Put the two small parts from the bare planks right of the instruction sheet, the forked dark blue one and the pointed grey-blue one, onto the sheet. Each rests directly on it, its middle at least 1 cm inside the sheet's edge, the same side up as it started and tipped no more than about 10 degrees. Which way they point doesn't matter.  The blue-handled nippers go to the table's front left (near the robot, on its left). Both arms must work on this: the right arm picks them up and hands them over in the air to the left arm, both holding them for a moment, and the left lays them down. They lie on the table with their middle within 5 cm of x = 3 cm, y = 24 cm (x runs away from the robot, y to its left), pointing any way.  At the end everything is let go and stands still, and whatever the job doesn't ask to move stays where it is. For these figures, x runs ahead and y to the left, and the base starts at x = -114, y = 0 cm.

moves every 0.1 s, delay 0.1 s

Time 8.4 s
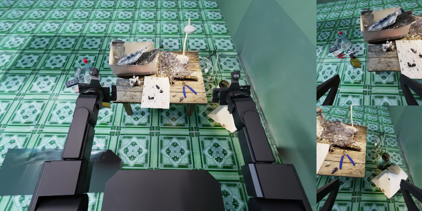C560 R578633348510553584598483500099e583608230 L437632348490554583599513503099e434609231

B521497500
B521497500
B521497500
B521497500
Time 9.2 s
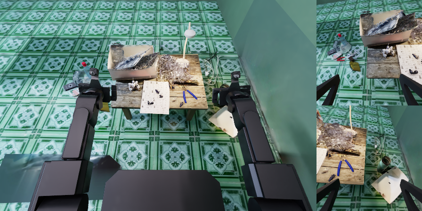C560 R578633348510553584598483500099e583608230 L437632348490554583599513503099e434609231

B520498500
B521498500
B521498500
B521497500
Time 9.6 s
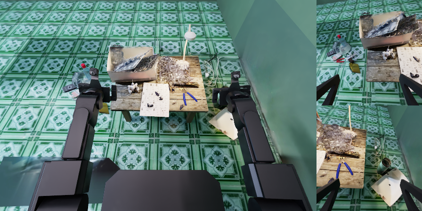C560 R578633348510553584598483500099e583608230 L437632348490554583599513503099e434609231

B521497500
B521497500
B521497500
B520497500
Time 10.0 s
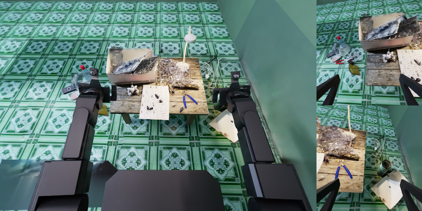C560 R578633348510553584598483500099e583608230 L437632348490554583599513503099e434609231

B520497500
B520497500
B520497500
B521498500
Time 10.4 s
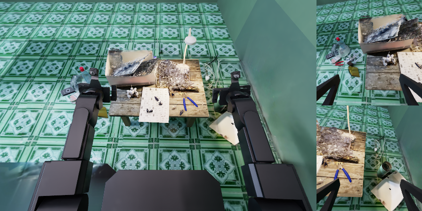C560 R578633348510553584598483500099e583608230 L437632348490554583599513503099e434609231

B521498500
B521498500
B521497500
B521497500
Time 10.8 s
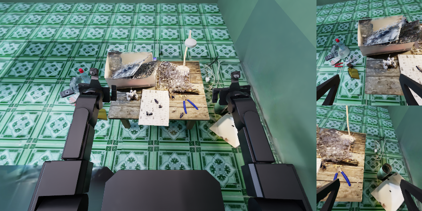C560 R578633348510553584598483500099e583608230 L437632348490554583599513503099e434609231

B521497500
B521497500
B520497500
B520497500
